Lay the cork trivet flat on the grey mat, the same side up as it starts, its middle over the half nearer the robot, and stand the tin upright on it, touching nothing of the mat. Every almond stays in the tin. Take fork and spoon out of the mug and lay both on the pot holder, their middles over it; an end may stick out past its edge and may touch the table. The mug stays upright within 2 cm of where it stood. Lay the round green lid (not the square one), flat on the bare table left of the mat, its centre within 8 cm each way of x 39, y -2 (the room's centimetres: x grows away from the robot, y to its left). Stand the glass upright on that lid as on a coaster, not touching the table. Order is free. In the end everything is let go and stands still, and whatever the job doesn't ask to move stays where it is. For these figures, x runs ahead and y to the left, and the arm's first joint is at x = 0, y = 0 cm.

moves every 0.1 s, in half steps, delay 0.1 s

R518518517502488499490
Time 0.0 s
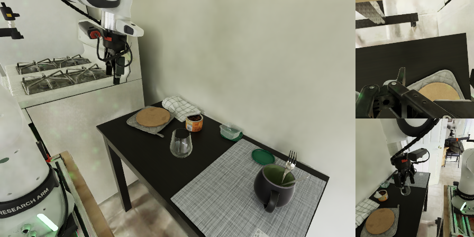C532 R439558410478597495446492584088e400451314

R537534533504478500490
R548546543504470500493
R559556553504466500491
R566558558504464500490
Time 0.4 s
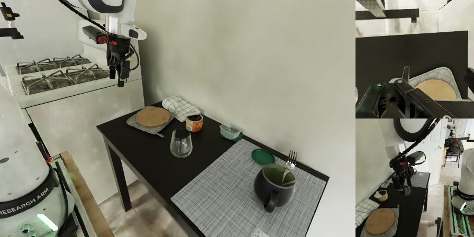C532 R442562413480598496438490578077e404451318

R566554558504464500493
R567554559504464500490
R568554561504462500490
R567552559504464500494
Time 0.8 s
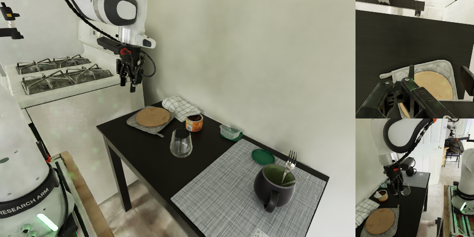C532 R450570421481598495426489566061e413451329

R568554561504462500491
R568556561504462500491
R567554559504464500492
R568554561506462499491
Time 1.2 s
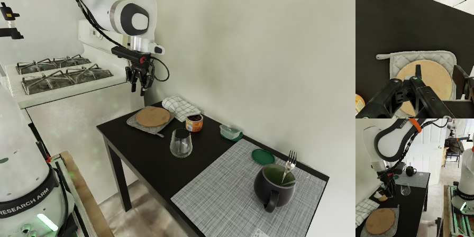C532 R459578428483598495415488552049e422454339

R571556562506462499490
R567554559506462499493
R569556558504462500490
R571558562506462499490
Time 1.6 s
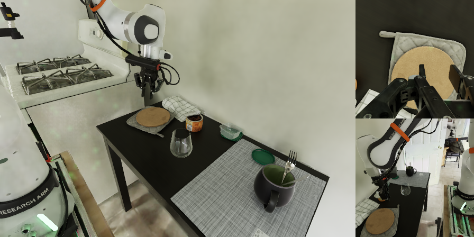C532 R467586436485599495407488535038e430459348

R567554559506464499494
R570556560506464499491
R571558562506462499491
R570556560506464499492
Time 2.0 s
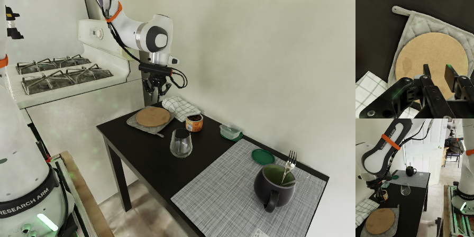C532 R475594443486599496402487518024e438465356

R571558562506462499490
R571558562506462499490
R567556559506464499493
R553542547504474500500
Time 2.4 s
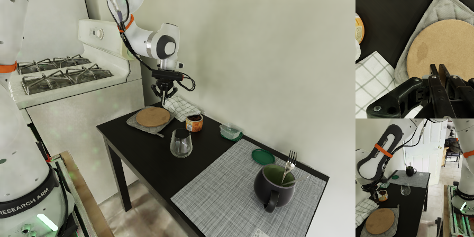C532 R484601451488599496401488500009e445473363

R546536540504478500491
R541530536503480498491
R539524532503480498494
R534522528503482498500
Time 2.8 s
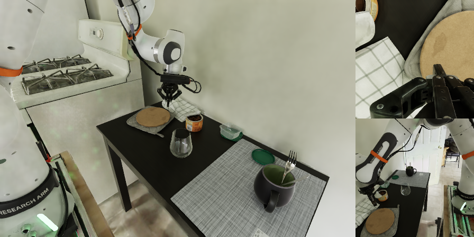C532 R489607455488599497401488490000e449479367

R529520524502484499500
R527518521502488499500
R525514518502488499500
R524514516500490500500
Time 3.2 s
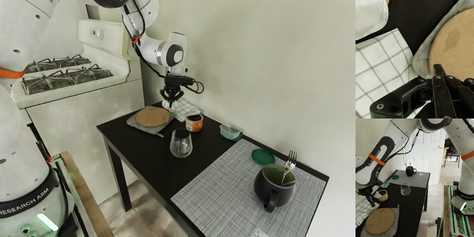C532 R492610459489599498402489483000e452483369

R523512514500488500500
R520512513500490500500
R517508508500492500500
R512504504
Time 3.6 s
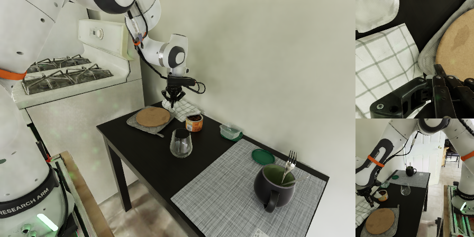C532 R494611461490599498403490479000e453485371

R510502501
R507500500
R507500500
R507500500
R506500499
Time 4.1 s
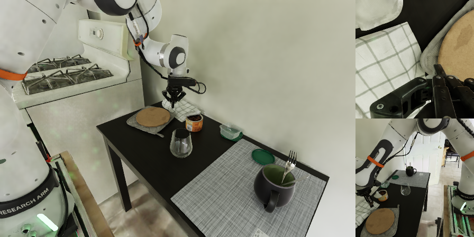C532 R495612461490599499403490478000e453486371

hold
hold
hold
hold
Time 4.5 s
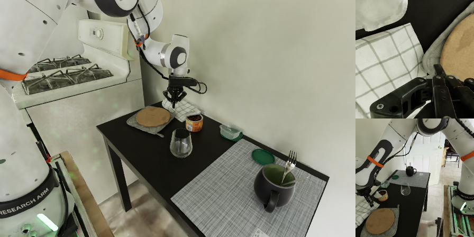C532 R496612461490599498403490477000e454486371

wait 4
R500506500
R498512501
R499514503
R499518503
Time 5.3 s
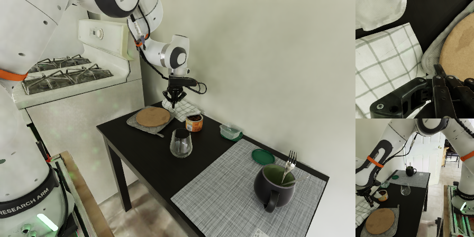C532 R495612461489599498403489477000e454487371

R501520506
R501520506
R503520508
R502520511
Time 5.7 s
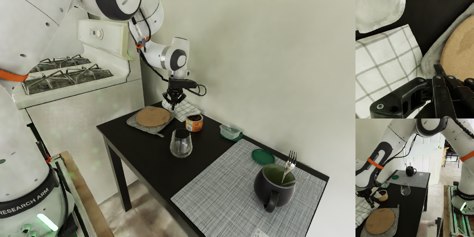C532 R495615460489599497403488477000e455488372

R502520511
R503520512
R503522512
R503518512
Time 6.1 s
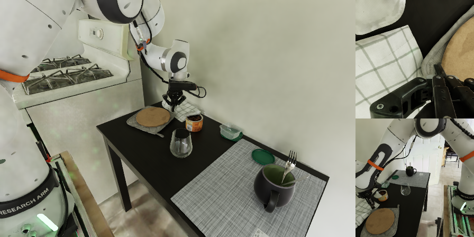C532 R495617460488599496403488477000e455489372

R503518512
R505520511
R504522510
R504524510
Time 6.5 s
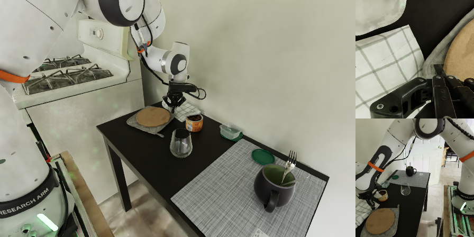C532 R495620461488599496403488477000e456491373

R504524510
R504524510
R505524511
R505524511
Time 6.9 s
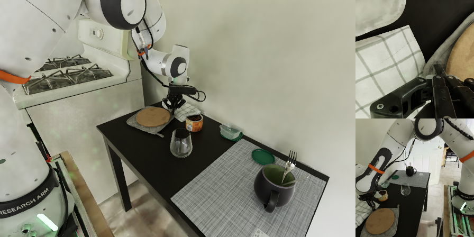C532 R495622461488599496404487477000e457492374

R505526511
R504530510
R500500500500500500500
hold
hold
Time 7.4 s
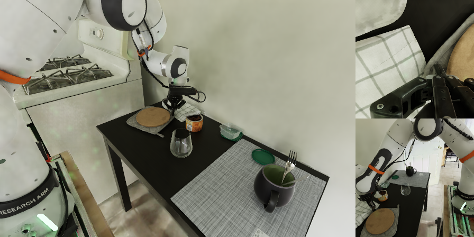C532 R495623461488599496404487477000e457493374

hold
hold
R493502497502500499514
R486500497504502495506
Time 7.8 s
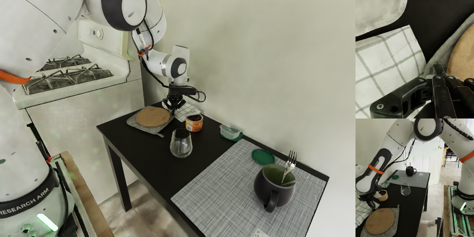C532 R495623461488599496404487477002e457493374

R481500495504502495515
R476502491503502493507
R471502487504502491522
R471504487503504486512
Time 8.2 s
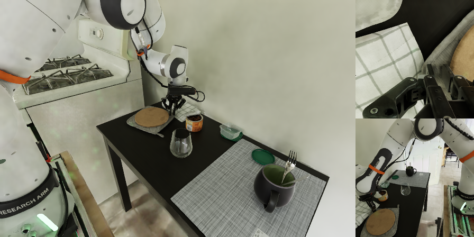C532 R493623461488599497404488476019e456492374

R469506484502504485524
R471506483502504485514
R470508481502504487524
R471508480503504489516
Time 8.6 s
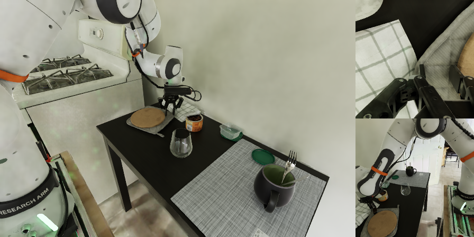C532 R491623461492600499403492476039e454490374

R471510480501504490525
R471512480502504492518
R481508481500504493515
R489504483500504493506
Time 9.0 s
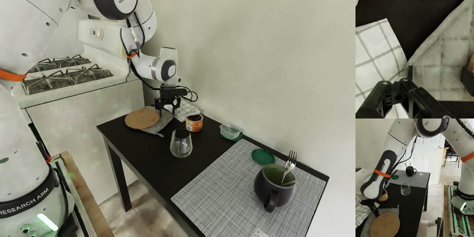C532 R487625461495600500403496476069e452488374

R489504483500504496505
R493502485500504496500
R493500485
R493500485
